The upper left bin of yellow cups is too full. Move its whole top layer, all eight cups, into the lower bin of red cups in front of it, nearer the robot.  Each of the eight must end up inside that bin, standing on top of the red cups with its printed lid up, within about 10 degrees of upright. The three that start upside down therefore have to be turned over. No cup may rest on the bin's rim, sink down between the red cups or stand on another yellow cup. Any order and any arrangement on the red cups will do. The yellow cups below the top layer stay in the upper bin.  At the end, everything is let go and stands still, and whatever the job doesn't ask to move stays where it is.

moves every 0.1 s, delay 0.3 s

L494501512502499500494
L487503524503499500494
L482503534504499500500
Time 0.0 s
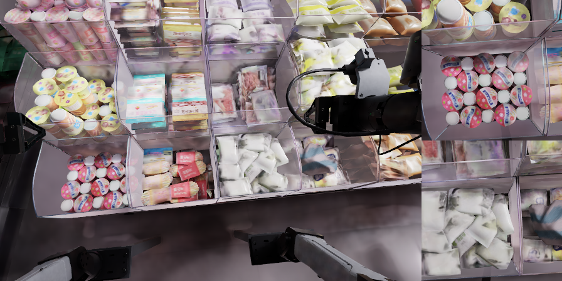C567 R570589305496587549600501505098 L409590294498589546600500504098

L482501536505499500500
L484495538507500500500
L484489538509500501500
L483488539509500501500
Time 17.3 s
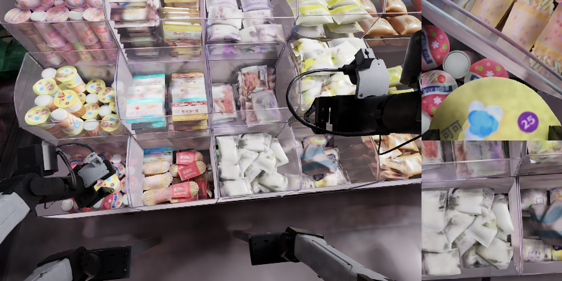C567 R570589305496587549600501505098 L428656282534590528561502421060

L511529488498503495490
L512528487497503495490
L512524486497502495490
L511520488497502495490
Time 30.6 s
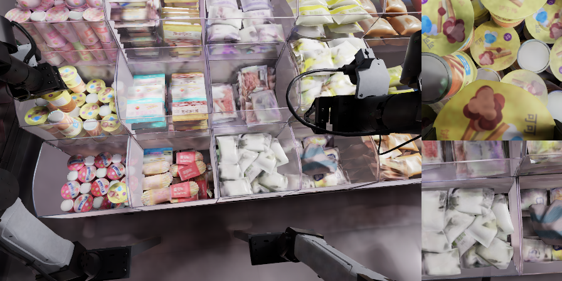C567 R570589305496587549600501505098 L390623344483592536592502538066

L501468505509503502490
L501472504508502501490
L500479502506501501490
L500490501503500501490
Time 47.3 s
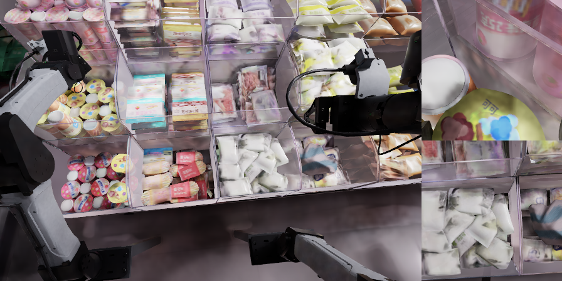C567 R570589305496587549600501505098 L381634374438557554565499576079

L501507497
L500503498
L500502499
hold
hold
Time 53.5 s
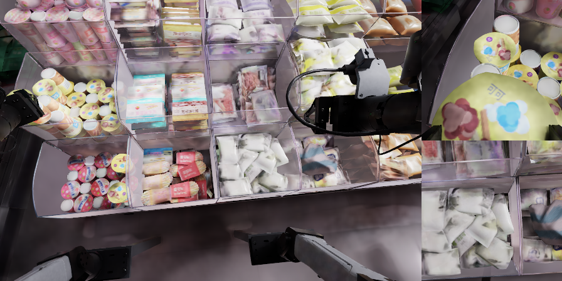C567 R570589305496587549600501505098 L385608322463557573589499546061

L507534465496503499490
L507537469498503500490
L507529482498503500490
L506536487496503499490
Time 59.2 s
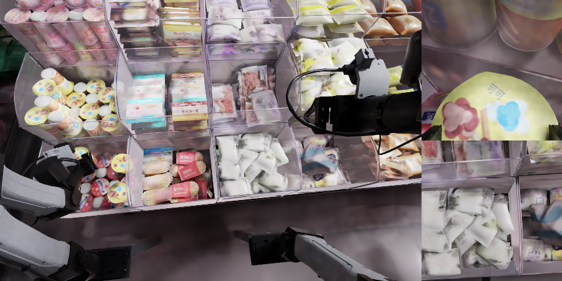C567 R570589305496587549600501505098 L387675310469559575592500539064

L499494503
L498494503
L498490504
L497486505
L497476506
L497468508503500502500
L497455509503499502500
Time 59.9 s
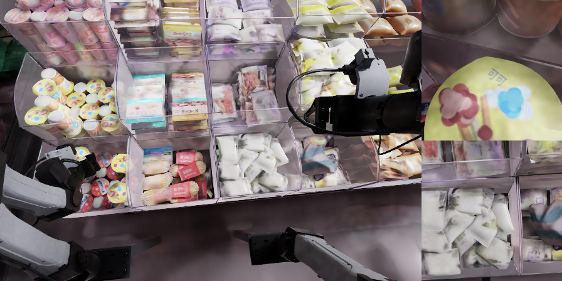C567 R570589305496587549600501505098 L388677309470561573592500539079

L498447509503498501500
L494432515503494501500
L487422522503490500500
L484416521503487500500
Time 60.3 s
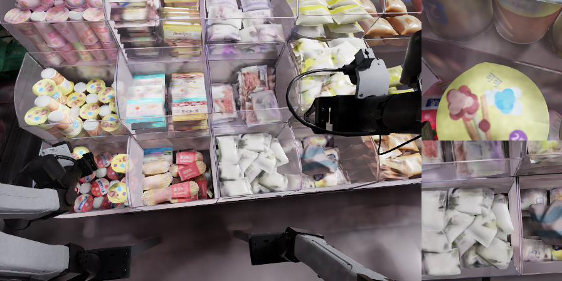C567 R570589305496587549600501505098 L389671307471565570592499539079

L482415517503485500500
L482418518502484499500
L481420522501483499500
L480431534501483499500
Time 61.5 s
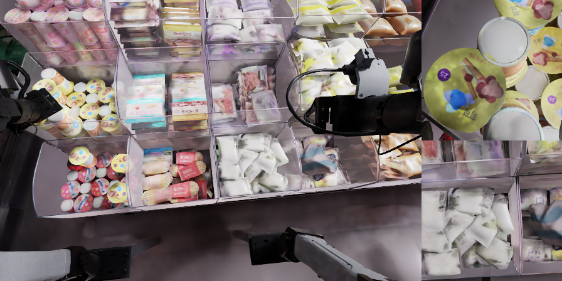C567 R570589305496587549600501505098 L381627329460579546575499566079

L489492535499492500500
L490491533501493501500
L489495529500494500500
L488496526500494500500
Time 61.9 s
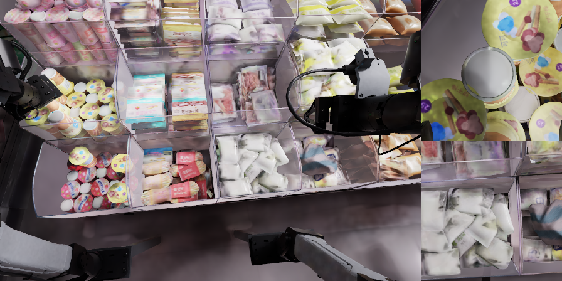C567 R570589305496587549600501505098 L379626339460582541571500571079

L487495528501494501500
L489498521500495501500
L488499515500496501500
L487500512501497502500
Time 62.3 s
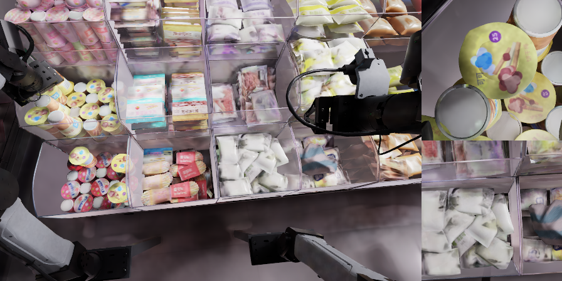C567 R570589305496587549600501505098 L377625349459583537567500574079

L487500509501498502500
L486501507
L485501506
L485501506
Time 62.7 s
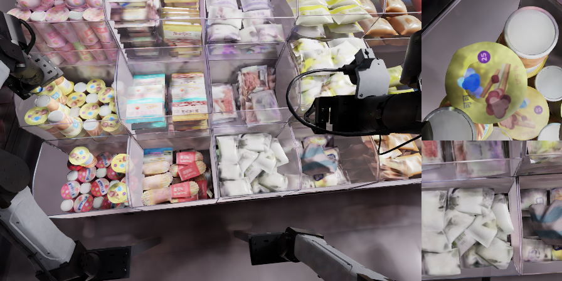C567 R570589305496587549600501505098 L376626354459584536566500575079

L484502506
L485501504
L487500502
L489499501
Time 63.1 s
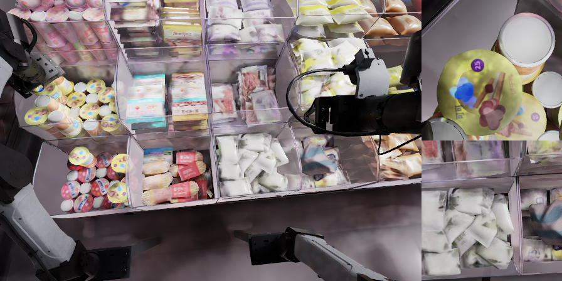C567 R570589305496587549600501505098 L375628356459583536566500576079

L490498500
L490498500
L490498500
L491499500
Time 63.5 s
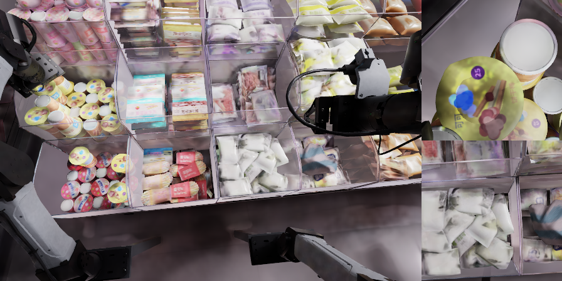C567 R570589305496587549600501505098 L374628357458583536565499576079

L494500499
L497501499
hold
hold
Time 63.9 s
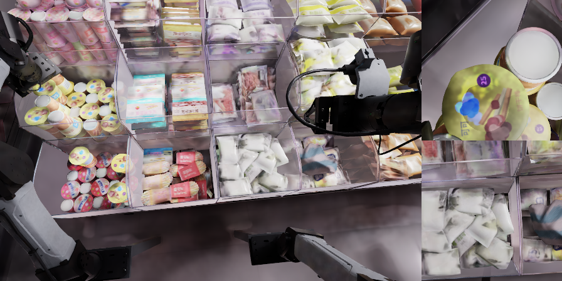C567 R570589305496587549600501505098 L372628357458583536565500576079

hold
L498507498
L497515496500499500500
L497520496
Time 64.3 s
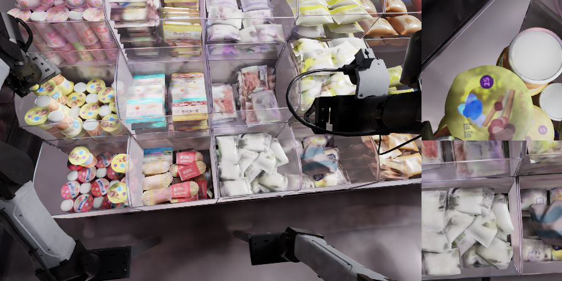C567 R570589305496587549600501505098 L371628357457583536565501576079

L498519493
L498510497
L499509497
L499508498
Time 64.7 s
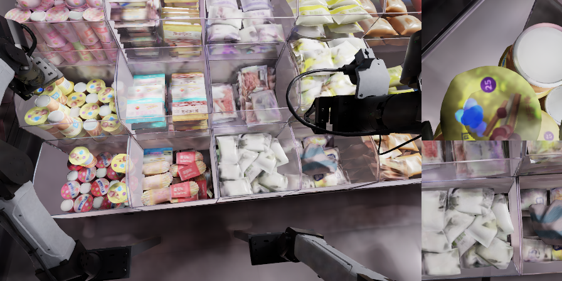C567 R570589305496587549600501505098 L370632357457583536564501576079

L499510497
L499512497
L500513497
L501513497
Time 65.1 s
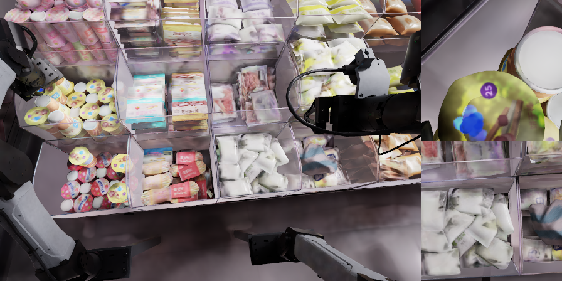C567 R570589305496587549600501505098 L369633357456582536564500577079

L501513497
L502513499
L503514502
L503513503
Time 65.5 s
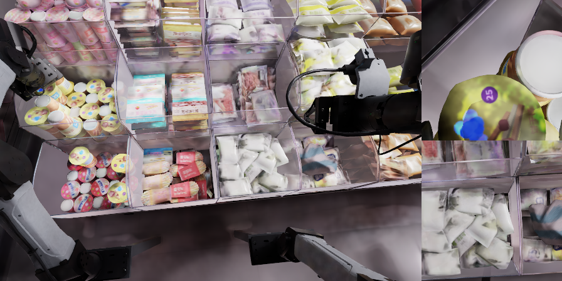C567 R570589305496587549600501505098 L369633358456582537564500577079

L503509506
L504503508
L504501506
L503502503
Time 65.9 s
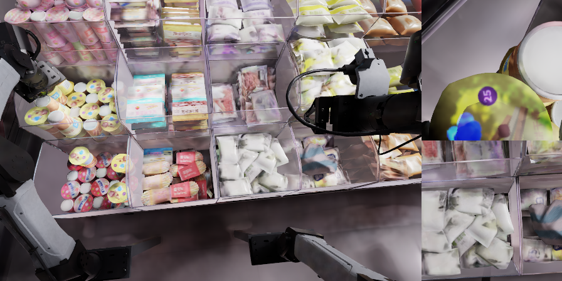C567 R570589305496587549600501505098 L369637358457583535564501577079

L502501502
L503501502
L503501502
L503501502
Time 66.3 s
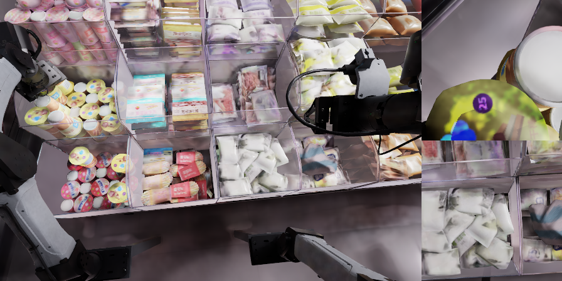C567 R570589305496587549600501505098 L369637359457583535564501577079

L502501501
L502501501
L502501501
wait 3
L501500501500500500473
L501500501500501500473
L502500501500501500486
L502500501500501500492
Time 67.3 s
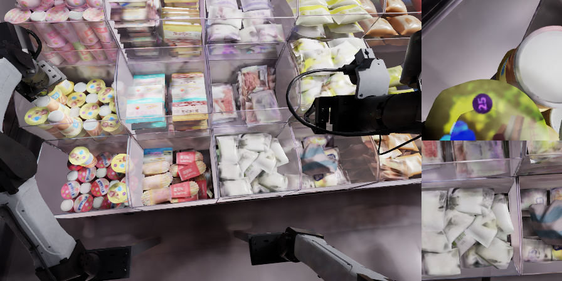C567 R570589305496587549600501505098 L369638359456583535564501577073

L502500501500501500492
L501500501500501500492
L499485502
L497471503
L497457501503508501490
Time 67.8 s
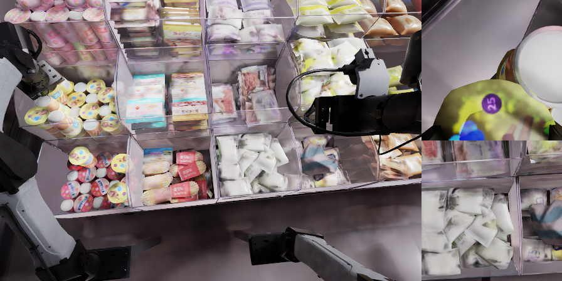C567 R570589305496587549600501505098 L369638359456583535564501577061

L497450498506515503490
L499453494505521503490
L500446492507524504490
L499442494508525505490
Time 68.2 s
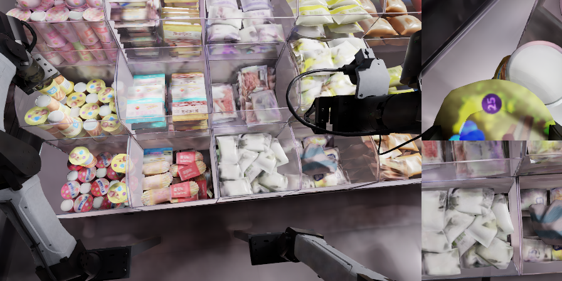C567 R570589305496587549600501505098 L369632361457583536566502575061

L502446496507526505490
L504462497504520504490
L503473497503513502490
L501476496504508501490
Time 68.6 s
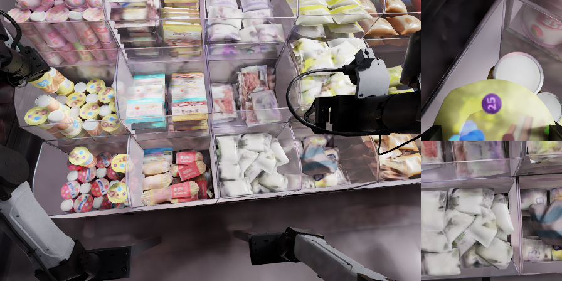C567 R570589305496587549600501505098 L369621361464580549580500559061

L499476495504504501490
L497476494504503501490
L496475494504502501490
L497476494504501501490
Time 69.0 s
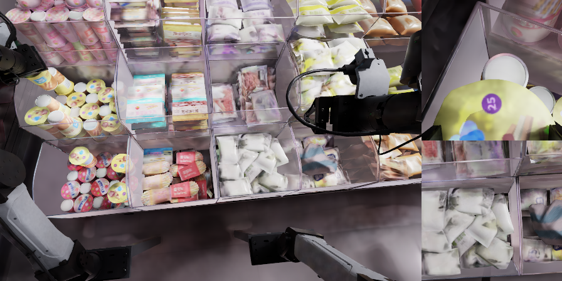C567 R570589305496587549600501505098 L371619362470580552587501549061

L498479495504500501490
L501486498
L501496500
L500505501
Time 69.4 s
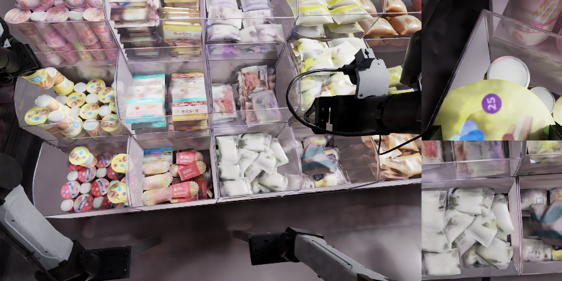C567 R570589305496587549600501505098 L370616361470578555588500548061

L500507501
L500507501
L500507501
L500507501
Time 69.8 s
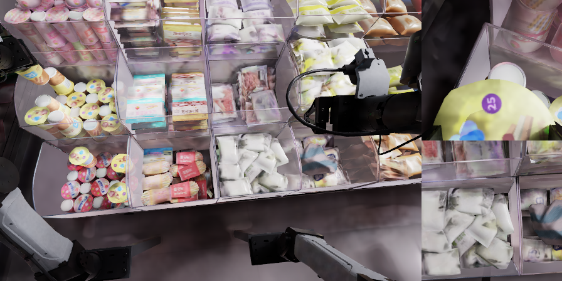C567 R570589305496587549600501505098 L370612360470576557588500547061

L500506501
L500506501
L500506501
L500506501
L501505486498501500490
L502504471498502499490
L502500470498502499490
L502482466501503501490
L505474462503505502490
L506479468502504502490
L505483467502505501490
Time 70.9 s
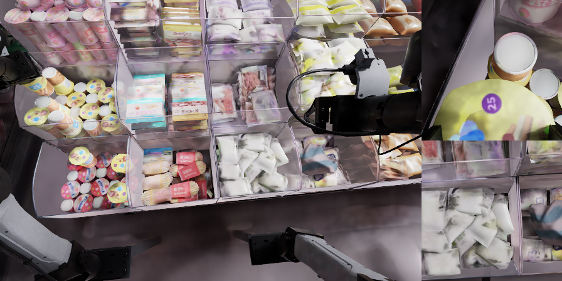C567 R570589305496587549600501505098 L370617354472580553588500547061

L506489464501505501490
L506494470500505500490
L506490469501505501490
L508491464501506501490
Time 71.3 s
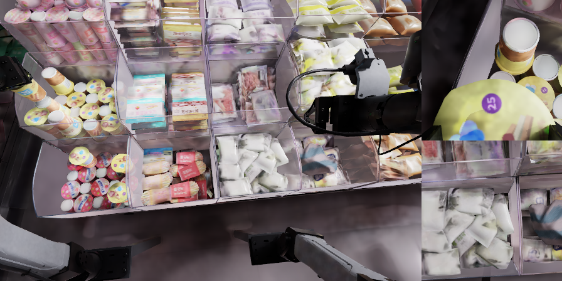C567 R570589305496587549600501505098 L372613344473579555590500544061

L507493469500505501490
L506492468501505501490
L508496464501505500490
L507499470500505500490
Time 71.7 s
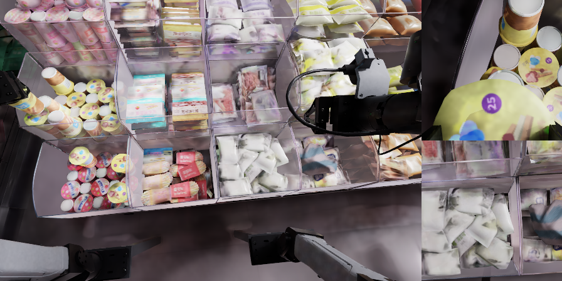C567 R570589305496587549600501505098 L373613333475580555591500541061

L507498470501505501490
L510502466501506500490
L508503471500505500490
L508504471501506501490
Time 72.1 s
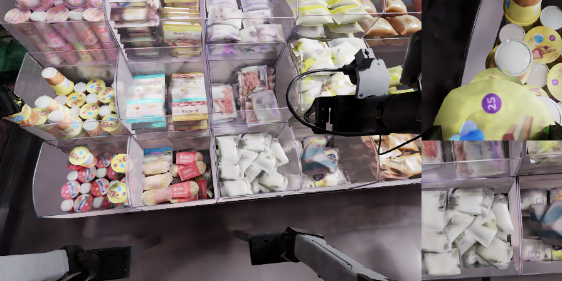C567 R570589305496587549600501505098 L374612323477580555592500539061

L510510468501507500490
L509511473500505500490
L508512475500506500490
L509518474500506500490
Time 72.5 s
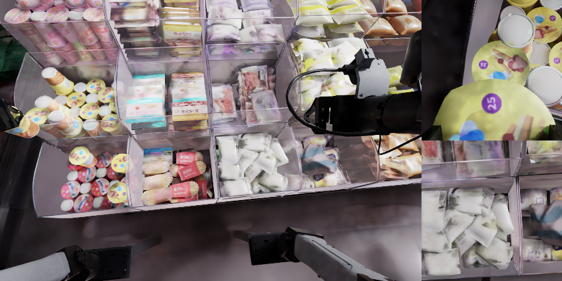C567 R570589305496587549600501505098 L376614314479580555593500536061

L508516477500505500490
L508519478500506500490
L508523477501506500490
L508520480500505500490
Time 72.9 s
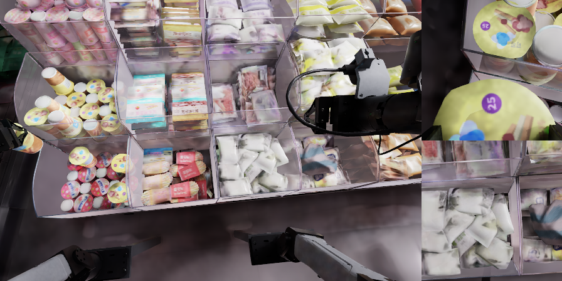C567 R570589305496587549600501505098 L378620303481582554594500533061

L509522480500506500490
L508525480501507500490
L508521481500505500490
L509524481500506499490
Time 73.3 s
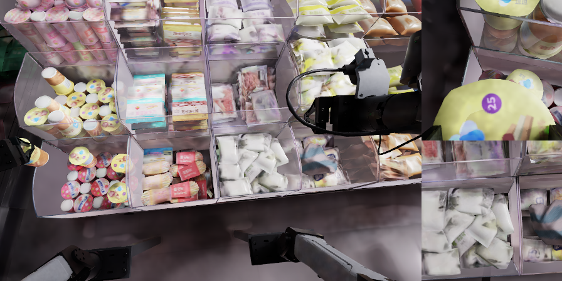C567 R570589305496587549600501505098 L378626298483582555595500530061

L509525480501506500490
L508521482500505500490
L509524481500506500490
L508526480501507500490
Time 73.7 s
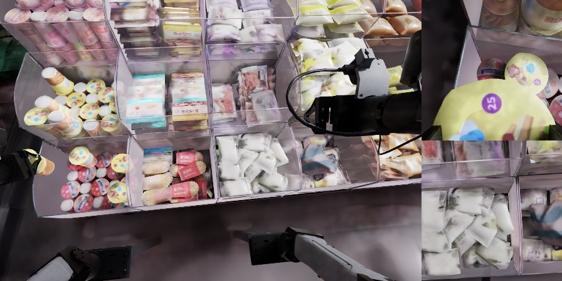C567 R570589305496587549600501505098 L379634292484582555596500528061

L509522482501506499490
L511524482500507499490
L510525481502507500490
L510521484501506500490
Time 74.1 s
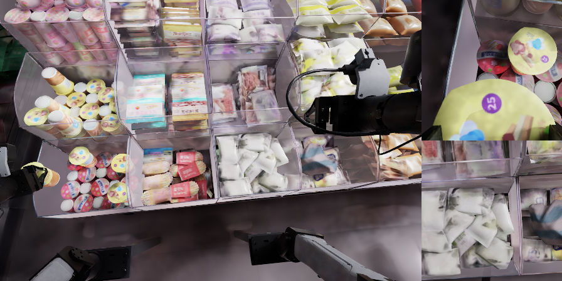C567 R570589305496587549600501505098 L381644284487583554597499525061

L511525483501506499490
L510527483502507500490
L511523485501506499490
L512527488500506499490
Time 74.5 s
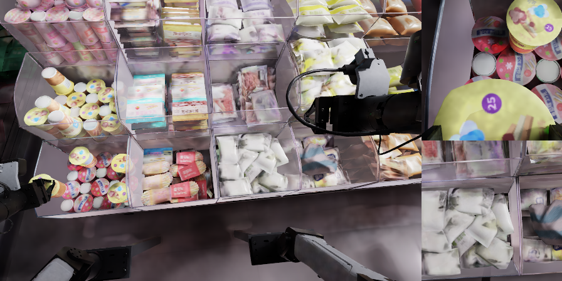C567 R570589305496587549600501505098 L382650279488583554597499523061

L510530490501505500490
L512530489500504498490
L513530490499504496490
L509526495501503498490
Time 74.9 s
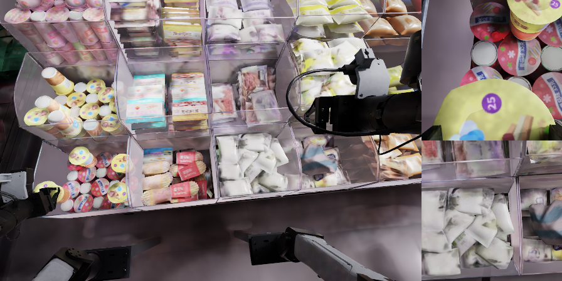C567 R570589305496587549600501505098 L382658275487582556598502520061

L510526495501503497490
L512523494500503496490
L510519496500502496490
L508515497500502497490
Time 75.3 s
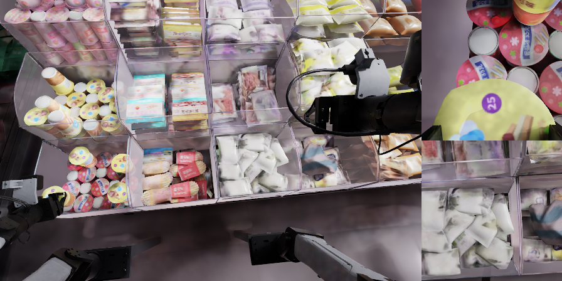C567 R570589305496587549600501505098 L382666273488582555598502519061

L508514497500502497490
L508513497501502497490
L508513498501502498490
L509513498501502497490
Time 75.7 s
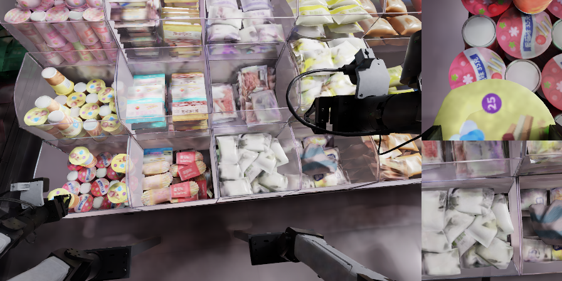C567 R570589305496587549600501505098 L382671272489583555598501518061

L509511497500502497490
L510508497500502497490
L509505497501502497490
L509504497501501497490
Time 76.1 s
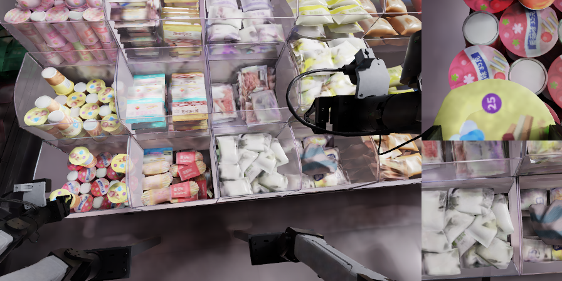C567 R570589305496587549600501505098 L382674272489583555598501518061

L509504497
L509504498
L509504498
L507504498
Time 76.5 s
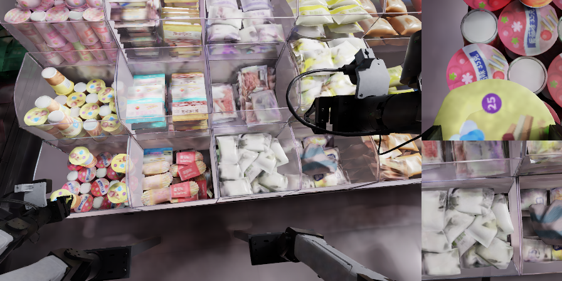C567 R570589305496587549600501505098 L382674272489583555598501518061

L506503498
L505503498
L504503498
L503502498
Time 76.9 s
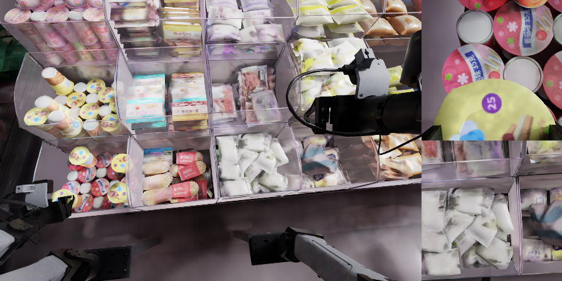C567 R570589305496587549600501505098 L383675272490582556599500517061

L502502498
L501502498
L501502499
L501501499
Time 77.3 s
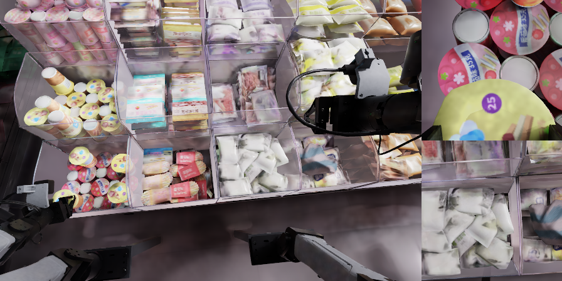C567 R570589305496587549600501505098 L384675272491582557599499516061

L501501499
hold
L500501499499500500525
L500501499499500500525
L499501499499500501515
L498499500
L494496503
L494496502
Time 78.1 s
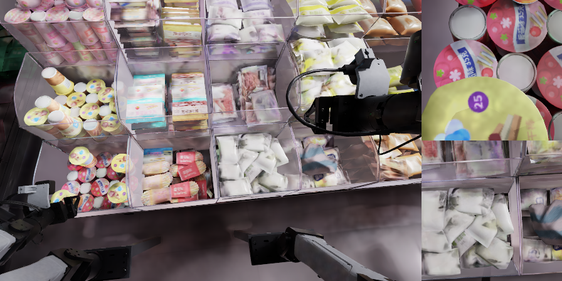C567 R570589305496587549600501505098 L385676271493583556599498516085

L490492503
L487487504
L486479504
L484472503502500504500
L485459506503499505500
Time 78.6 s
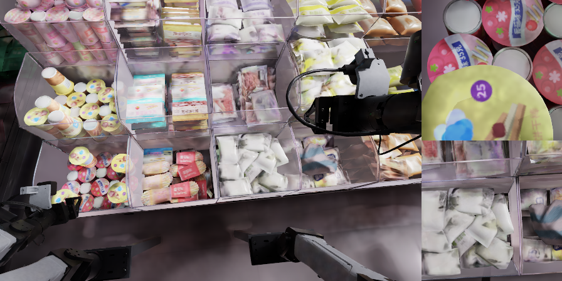C567 R570589305496587549600501505098 L386676271494584555599497516085

L488449509504499507500
L489444527504497507500
L490444542504493506500
L489446553503489503500
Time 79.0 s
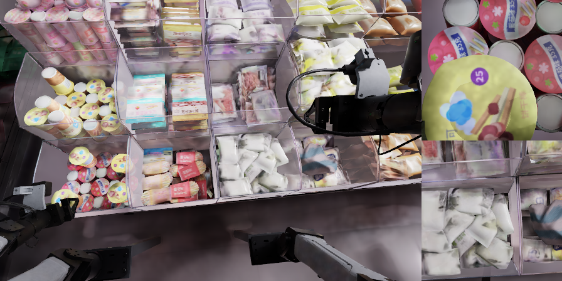C567 R570589305496587549600501505098 L386670268496586551598493518085

L487448554502485501500
L484448554501483501500
L485451554500482500500
L486451554501482500500
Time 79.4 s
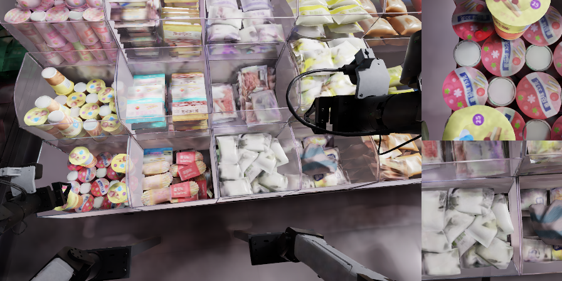C567 R570589305496587549600501505098 L386653282490585552598499520085

L486451555501483501500
L487451555501481501500
L487452557501480501500
L488459553501476501500
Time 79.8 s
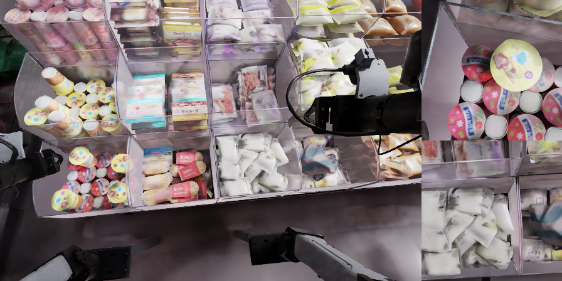C567 R570589305496587549600501505098 L384642297486587548595498531085

L489466547502475501500
L491477532502479501500
L489484527502479501500
L489489525501480501500
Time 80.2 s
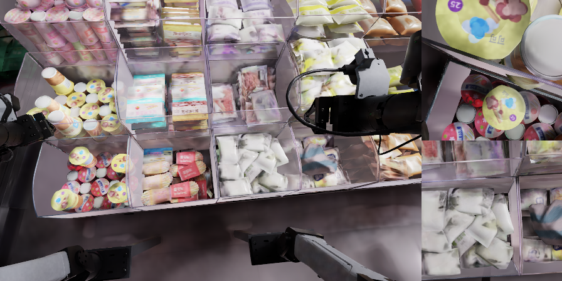C567 R570589305496587549600501505098 L382630314479589541589499547085

L490490527502481502500
L489493522502486502500
L488493516503490502500
L488494513503494502500
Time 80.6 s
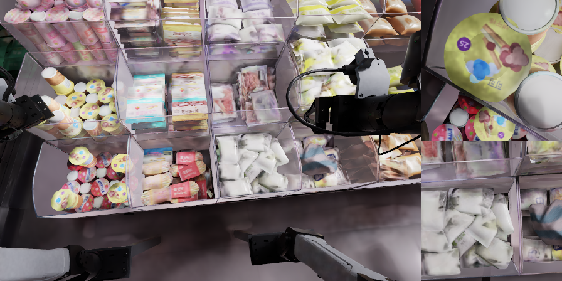C567 R570589305496587549600501505098 L380628322472590534578500563085

L489494511503496502500
L489494512503497502500
L489494512503497502500
L487493513503497502500
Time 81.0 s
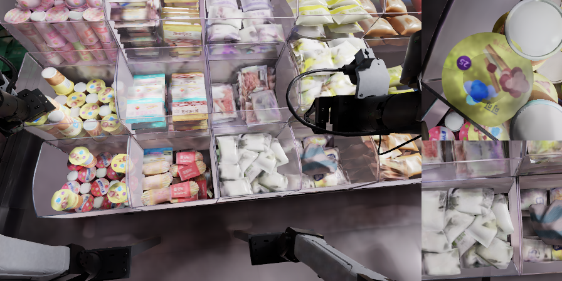C567 R570589305496587549600501505098 L378629325469590531572501569085

L488492511503497502500
L489491509503497502500
L492491507503498502500
L493491507503498502500
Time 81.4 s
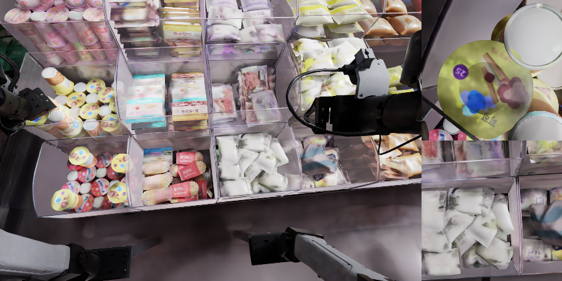C567 R570589305496587549600501505098 L377630327469590530571501570085

L493491507503498502500
L493491507503498502500
L494493505503498501500
L496496503
